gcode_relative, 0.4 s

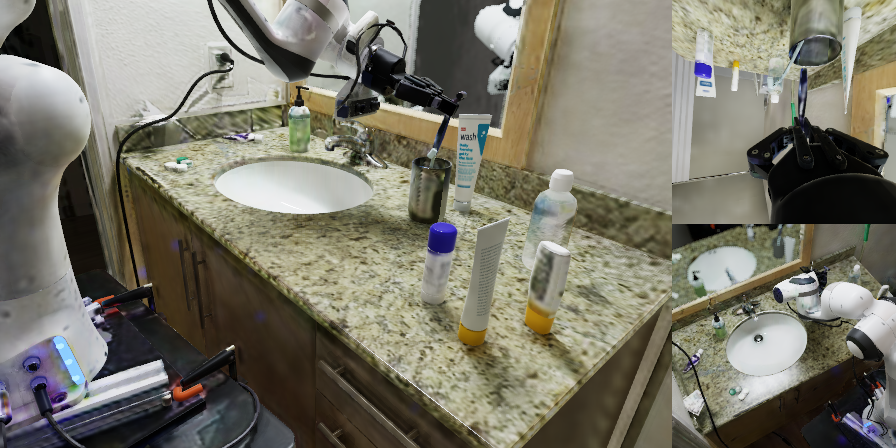R 645 -184 220, 17 -93 -33, 98 20 -5, 12. Camera -89 -585 377, 67 60 -43, 68 -74 2

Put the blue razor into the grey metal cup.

G91 G1 X1.0 Y-0.8 Z-0.8 A-0.1 B0.1 C-0.4 S0.0
